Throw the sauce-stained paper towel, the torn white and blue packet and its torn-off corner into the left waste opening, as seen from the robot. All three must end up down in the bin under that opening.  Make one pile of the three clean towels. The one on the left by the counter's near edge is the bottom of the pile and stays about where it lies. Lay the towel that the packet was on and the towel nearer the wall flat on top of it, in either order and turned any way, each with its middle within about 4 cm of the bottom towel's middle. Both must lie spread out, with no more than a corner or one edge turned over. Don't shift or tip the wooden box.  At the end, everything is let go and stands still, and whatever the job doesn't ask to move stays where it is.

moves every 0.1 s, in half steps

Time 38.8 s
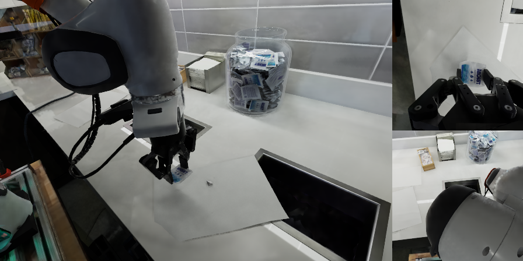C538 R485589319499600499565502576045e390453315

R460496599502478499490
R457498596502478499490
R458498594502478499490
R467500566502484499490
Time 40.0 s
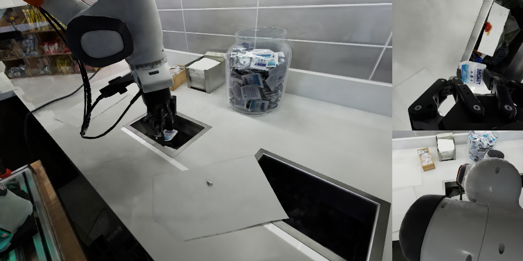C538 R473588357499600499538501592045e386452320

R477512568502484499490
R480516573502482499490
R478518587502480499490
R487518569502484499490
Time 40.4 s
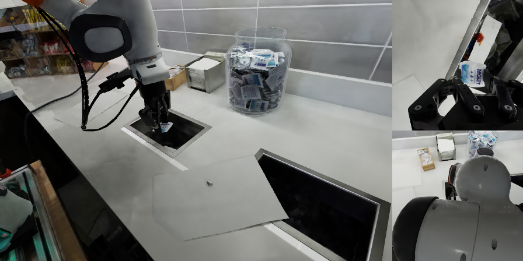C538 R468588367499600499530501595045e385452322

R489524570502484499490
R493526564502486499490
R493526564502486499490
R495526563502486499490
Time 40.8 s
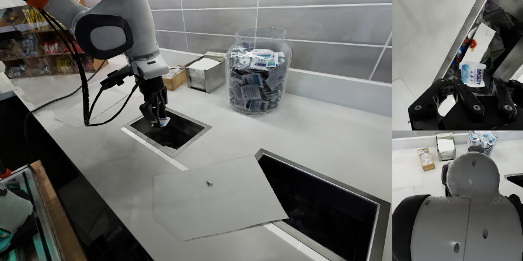C538 R465589375500600498523502597045e386453325

R497526557502488499490
R501524542504492499490
R503522536504494499490
R504520532504494499490
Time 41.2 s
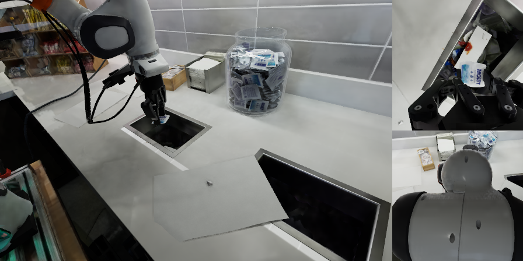C538 R464590380500600498519502598045e387454328

R501520534504494499490
R501520535504494499490
R499522535504494501490
R501522535504494501490
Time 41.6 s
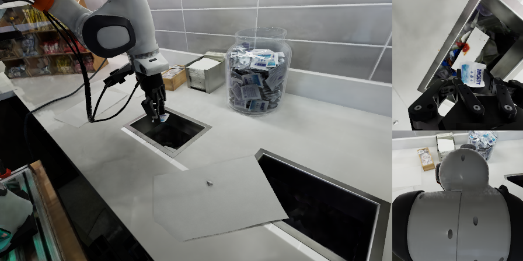C538 R464591383500600497517503599045e387454329

R500522529506494502490
R501520525506496502518
R501518519506498502518
R502516517506498502518
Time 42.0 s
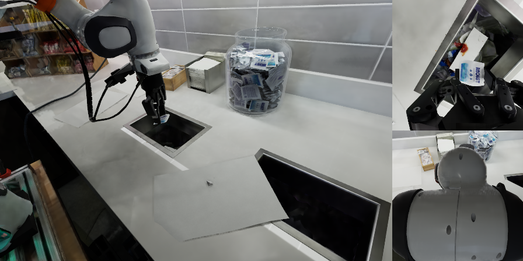C538 R464591384500600497516503599056e387455330

R502516517506498500512
R502516517
R505516514
R504514509
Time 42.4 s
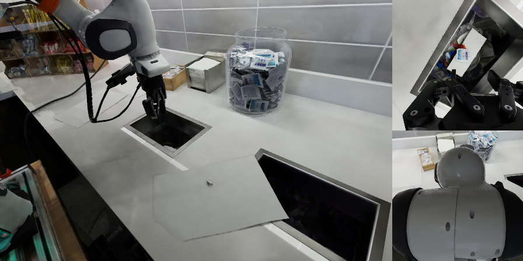C538 R463593386500600499515501599063e388455331

R505508504
R504502501
hold
R501496498
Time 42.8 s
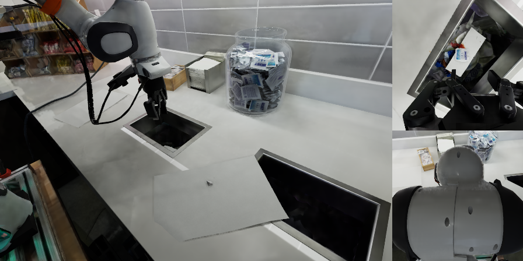C538 R464594386500600500515500599063e389455332

R501496498
hold
hold
hold
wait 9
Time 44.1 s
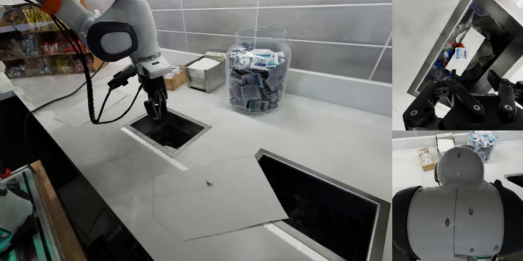C538 R464593386500600500515500599063e389455332

hold
R497500497
R497502497
R497502497
R497502497
R497502497
R497500497
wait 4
R510488478499494502500
R522476458498490501500
R535470435498486501493
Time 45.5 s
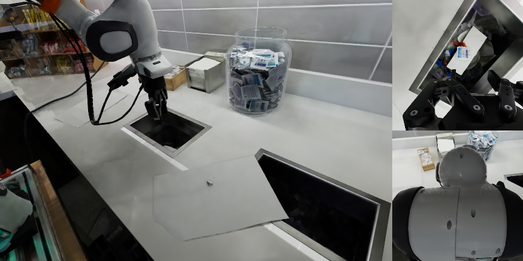C538 R466592384500600501512499599062e388455330

R543466419498482501493
R545466411498480499494
R544474406498478499494
R542482408496478501494
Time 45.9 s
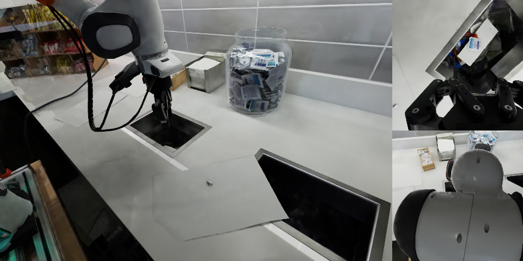C538 R472588373500600501504499600056e388454326

R541488410496478501494
R530492438496484501500
R532496436496484501494
R535500433496482501494
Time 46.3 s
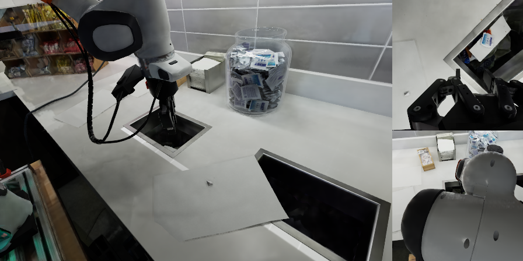C538 R478587361500600501494499600046e389453322

R543500420496480501500
R536502437496486501500
R538504436498484501500
R543508435498482501500
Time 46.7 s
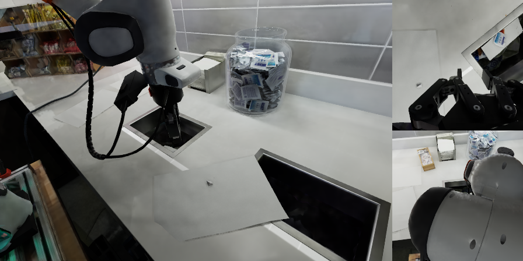C538 R482586350501600501486499599044e390453320

R551512427498480501500
R546512444498486501500
R551518443498488501493
R557522443498486501493
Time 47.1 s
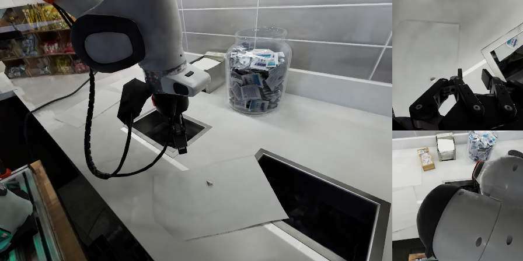C538 R486587340500600501477499597039e391454319

R564526433498482501495
R556522447498488501500
R556524447498488501500
R554526453498488501500
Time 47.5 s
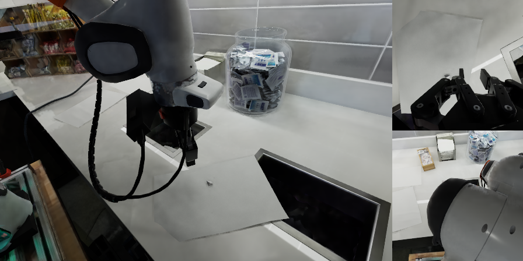C538 R491589332500600501471499596037e395455319

R554526455498488501500
R551524456498490501500
R547522463498490499500
R540518476498494499500
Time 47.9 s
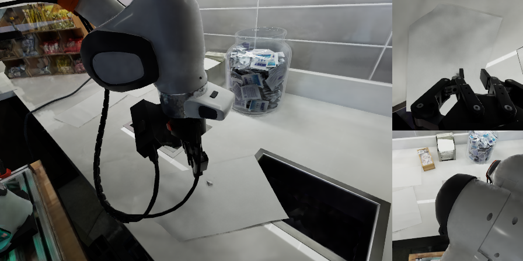C538 R495591324500600501465499594037e399457319

R536518481498494499500
R535516485
R535516485
R536516483498496499500
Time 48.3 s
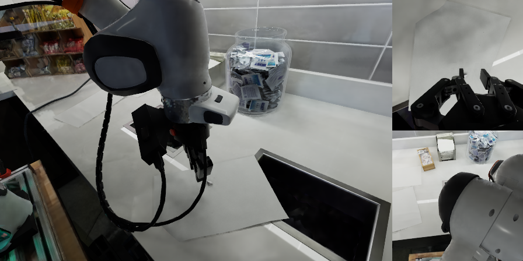C538 R497592322500600501462499593037e401457320

R536518483
R536518483
R532516488
R531514494
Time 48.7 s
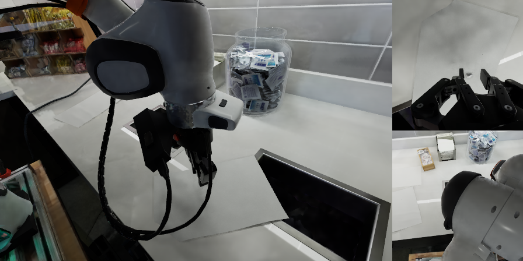C538 R498593319500600501461499592037e402458320

R528512497
R527512499
R525512501
R525512501
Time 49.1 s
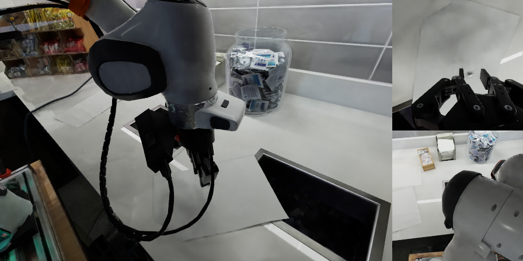C538 R499593319500600501461499592037e403459320

R521510500
R517508498
R509504498
hold
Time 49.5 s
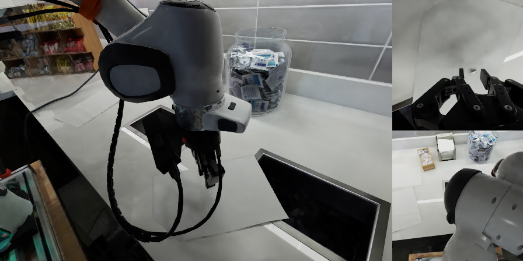C538 R502594319500600500461500592037e405460321

hold
R496496499
R496496501
R496496501
R495496503
R495496503
R495496503
R495496503
R495496503
R495496503
R496496501
R494498500
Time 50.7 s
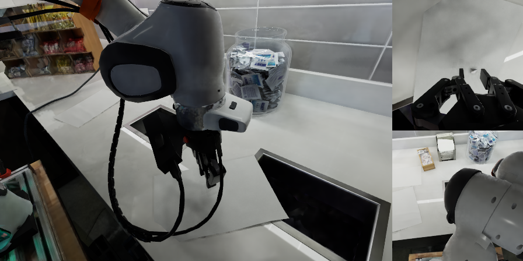C538 R502594319500600500461500592037e405460321

R494500500
R494500500
R494502500
R496502499
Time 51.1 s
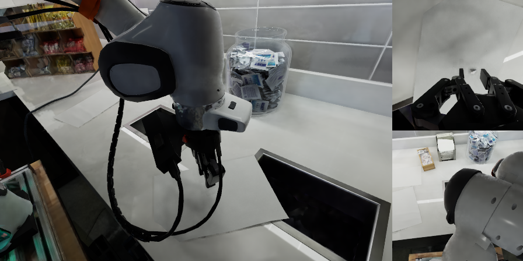C538 R502594319500600500461500592037e405460321

hold
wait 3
R502512507500498500500
R503526511
R505536514
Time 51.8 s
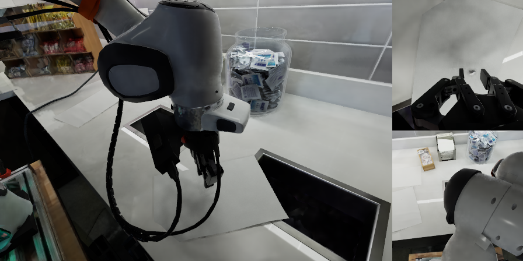C538 R501594320499600500461499592037e405460321

R507544512
R512546508
R516544502
R519540499
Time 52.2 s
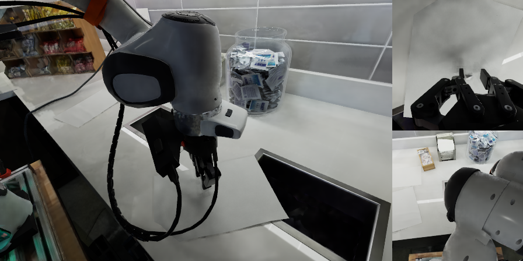C538 R499598321498600501461498592037e407461322

R519536497
R521532498
R521528498
R521524500497498495463
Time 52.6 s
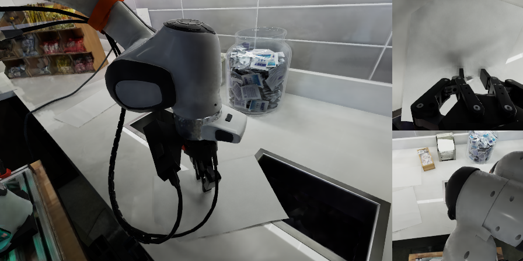C538 R499601321498600501461498592035e408462323

R521520498497498495463
R521518498497500495466
R519518497499500496476
R519518499499500496485
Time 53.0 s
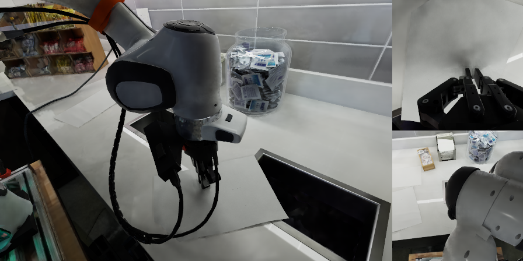C538 R500601321498600500461499592014e408462323

R517518498499500496486
R515518498499500498486
R511518497
R509518496
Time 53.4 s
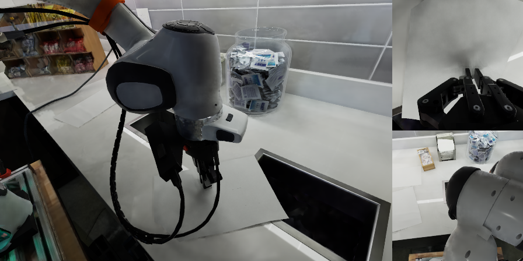C538 R501601321500600501461499592014e408462323

R509518496
R509518496
R509498498
R506480502
R498444516
R487408532
R484412529
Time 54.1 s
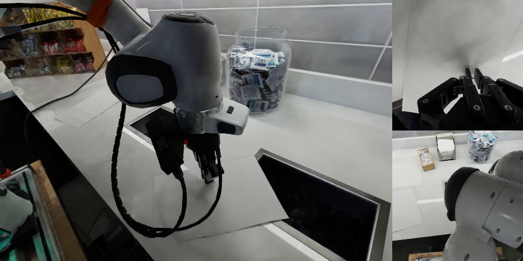C538 R502597324501600501460500591014e407461323

R478428519
R479454502
R477476492496502505490
R476486489494502507490
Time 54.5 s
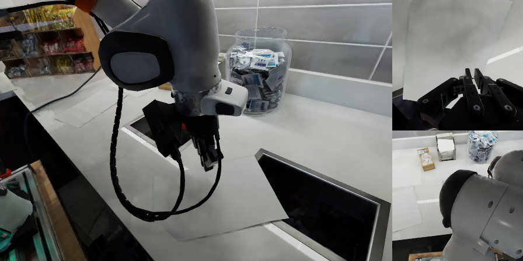C538 R502591326502600502459499591014e403459322

R476488489494502507490
R481486495
R486486498
R492490500
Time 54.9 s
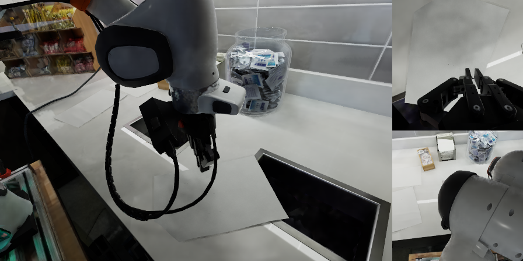C538 R500590325500600499460500592014e402458321

R496494501
hold
hold
R502504501
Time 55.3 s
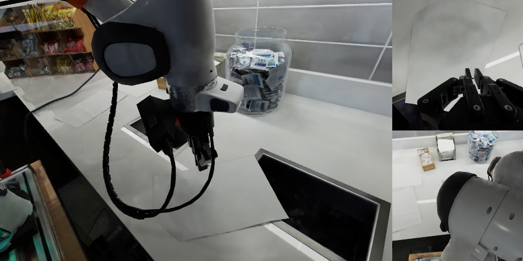C538 R499589325499600499460500592014e401458321

R502504501
R504502499
R504502499
R504502499
R504502499
R504502499
R504502499
R504502499
R504502499
R504502499
R504502499
R504502499
R492500521501490498490
R480498542501480498490
R465494567501468498490
R452492584502460499490
R447488581502460499490
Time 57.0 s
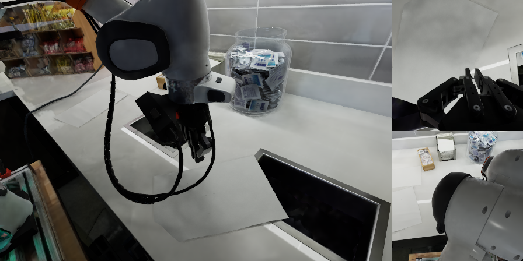C538 R496590334499600498449501586014e399457322

R443486580503460497490
R441486577505458497490
R443486571505460497490
R442490573505458497490
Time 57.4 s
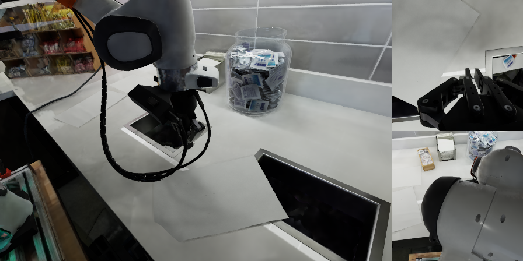C538 R489589346498600498433500575014e396456323

R442492575504458495490
R445494570504460495490
R444496574505458495490
R444496576505458497490
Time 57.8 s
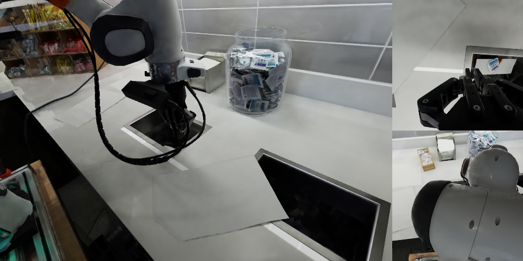C538 R482590358498600498420500561014e393455324

R447496571505460497490
R447500573505458497490
R446502574504458495490
R450502569504460495489
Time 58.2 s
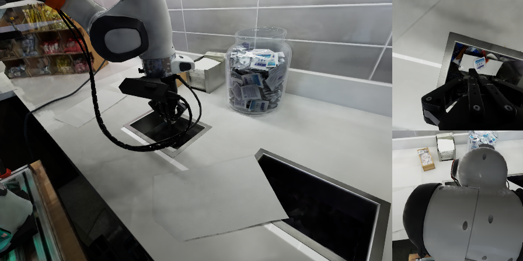C538 R475590368498600498411499546001e392455326

R453504566503462497500
R457504559505464497500
R500500500500500500500
R500500500500500500500
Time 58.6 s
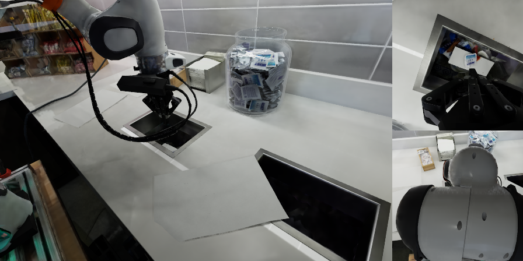C538 R470591377498600498406499534000e390455328

R507500491
hold
hold
hold
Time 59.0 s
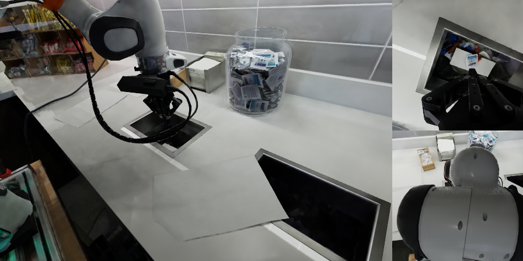C538 R470591376498600498406499535000e391455328

hold
hold
hold
hold
hold
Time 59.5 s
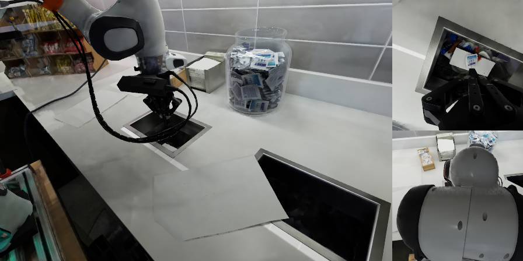C538 R470591376498600498406499535000e390455328

hold
hold
hold
hold
hold
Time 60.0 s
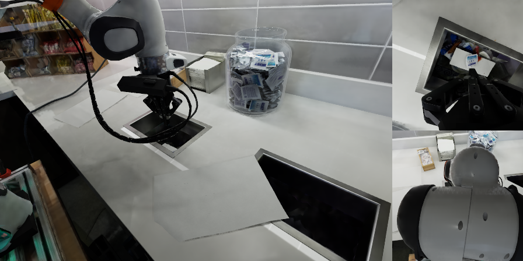C538 R470591376498600498406499535000e390455328

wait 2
R484490520500494500500
R469482539500486500500
R451476559500480500514
R439472570500478500500
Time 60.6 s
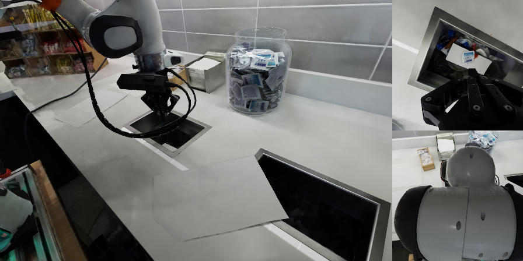C538 R467591382499600498404500528007e390455329

R430468574500476500500
R428470572500476500496
R427472569500476500493
R430476568499476502495
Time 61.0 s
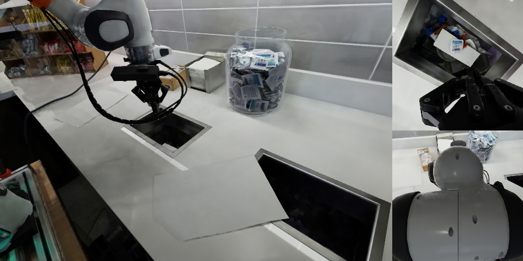C538 R458588394500600498401500515008e387454330

R449480544499482502500
R450482544499482502500
R447486548500480500500
R438486560500478500500
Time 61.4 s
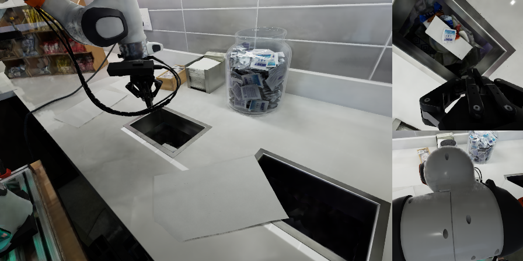C538 R450587402499600499400500505007e385454331

R450488546498482499500
R449490550498482499506
R448492552498480501506
R443496563498478501505
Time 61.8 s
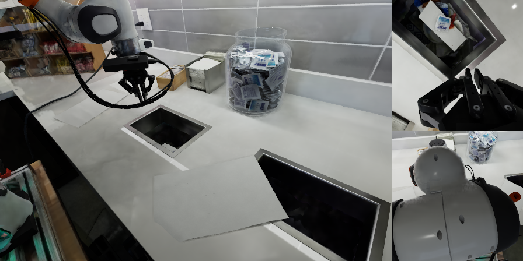C538 R444586410500600499400500496013e384454333

R456498548498484501500
R455502552498482501500
R452502555498480501500
R445502566498478501500
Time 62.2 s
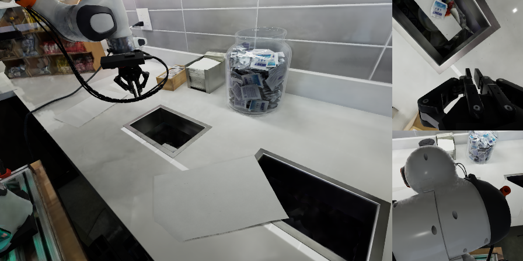C538 R435586419500600499401500484014e383455336

R457502552498482501500
R454502556498482501506
R453502558498480501506
R446502568498476499500
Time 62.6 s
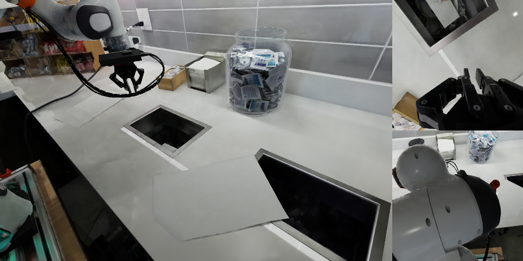C538 R428586428500600500403500474020e383456339

R457502552498482499500
R454502556498482501500
R453502560498480501500
R446502568498476501500
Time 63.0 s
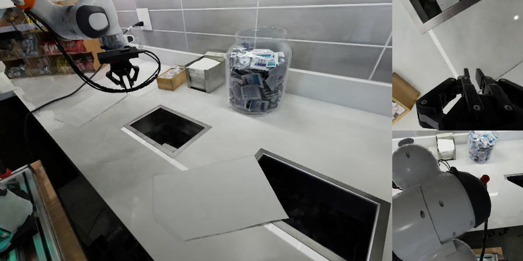C538 R421586437500600500407500464020e383458343

R458502553498482501500
R454504556496482501506
R453504560496480499506
R444504570498476499500
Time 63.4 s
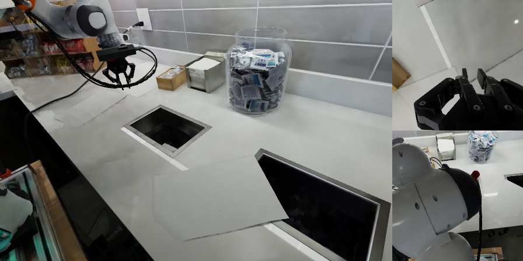C538 R415586444500600500410500457026e383460347

R456504554498482499500
R453508558498482501500
R452510561496480501500
R445512572496476499500
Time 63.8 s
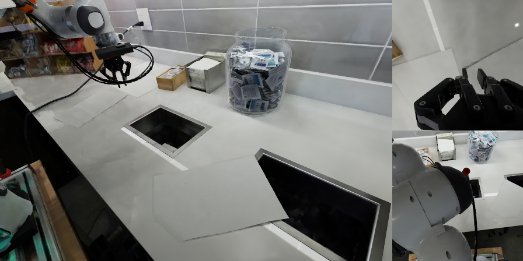C538 R408587452500600501415500448026e383463351

R456510556496482499500
R453514560498482499500
R452516561498480501500
R445518572498476501500
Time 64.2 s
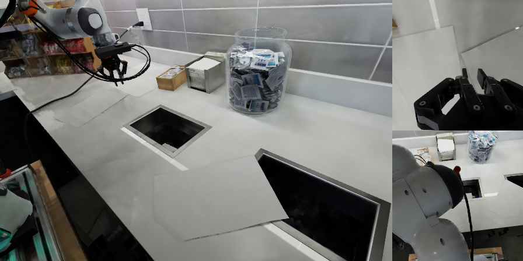C538 R400588462500600501421500438026e383467358

R456514556496482499500
R456516556496482499500
R458518553496484499500
R459518551498484499500
